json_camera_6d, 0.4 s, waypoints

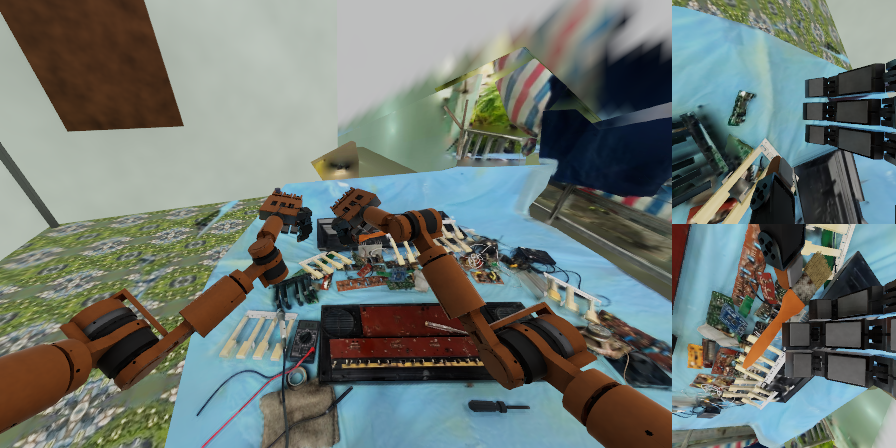R 83 53 815, 48 80 36, -43 57 -70, 13, tips -138 -57 126, -143 -99 117, -84 -96 111, -64 -121 100. L -152 45 864, -4 92 39, -71 -30 64, 49, tips -133 60 128, -145 117 126, -119 142 126, -94 166 116. Base. Camera 609, -1 -86 -50
{"right": {"position": [0.083, 0.053, 0.815], "rotation": [0.769, -0.179, -0.614, -0.427, 0.571, -0.701], "gripper": 0.013, "thumb": [-0.138, -0.057, 0.126], "index": [-0.143, -0.099, 0.117], "middle": [-0.084, -0.096, 0.111], "ring": [-0.064, -0.121, 0.100]}, "left": {"position": [-0.152, 0.045, 0.864], "rotation": [-0.705, 0.255, -0.662, -0.709, -0.302, 0.638], "gripper": 0.049, "thumb": [-0.133, 0.060, 0.128], "index": [-0.145, 0.117, 0.126], "middle": [-0.119, 0.142, 0.126], "ring": [-0.094, 0.166, 0.116]}, "base": [0.000, 0.000, 0.000]}

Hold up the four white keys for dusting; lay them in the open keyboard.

{"right": {"position": [0.083, 0.053, 0.815], "rotation": [0.768, -0.178, -0.615, -0.428, 0.572, -0.700], "gripper": 0.011, "thumb": [-0.138, -0.058, 0.125], "index": [-0.143, -0.099, 0.117], "middle": [-0.084, -0.096, 0.111], "ring": [-0.063, -0.121, 0.099]}, "left": {"position": [-0.145, 0.062, 0.889], "rotation": [-0.692, 0.293, -0.659, -0.722, -0.302, 0.623], "gripper": 0.049, "thumb": [-0.132, 0.061, 0.128], "index": [-0.145, 0.116, 0.126], "middle": [-0.119, 0.142, 0.126], "ring": [-0.093, 0.166, 0.116]}, "base": [0.000, 0.000, 0.000]}
